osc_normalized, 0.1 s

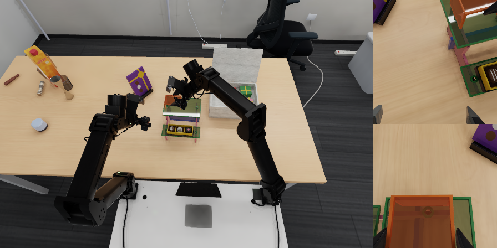R 393 125 153, 3 70 -72, 100 -6 -1, 56. L 263 259 191, 61 -20 -76, -32 -95 -1, 70. Camera -189 31 905, 51 3 -86, 4 -100 -2

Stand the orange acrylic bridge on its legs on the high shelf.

[-0.002, -0.003, -0.019, -0.001, 0.002, -0.004, 0.65, 0.000, 0.000, 0.000, 0.000, 0.000, 0.000, -0.63]
